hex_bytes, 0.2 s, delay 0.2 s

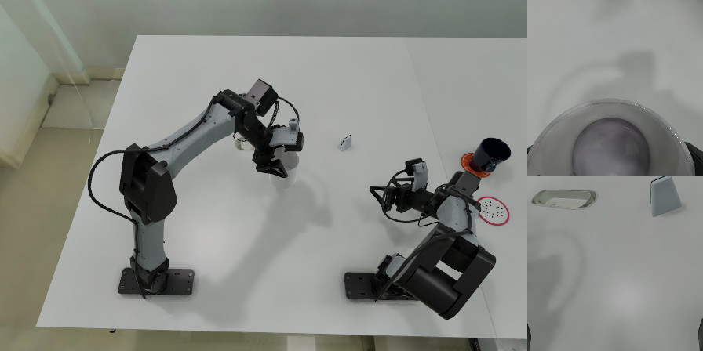R 342 776 410, -55 50 67, 83 33 44, 98. L 56 704 448, 62 77 -16, -20 -4 -98, 80. Camera 899, 0 87 50, 100 0 0

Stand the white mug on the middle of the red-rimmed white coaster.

8587158FD93B83D6FC0007FA7FE800800800800415
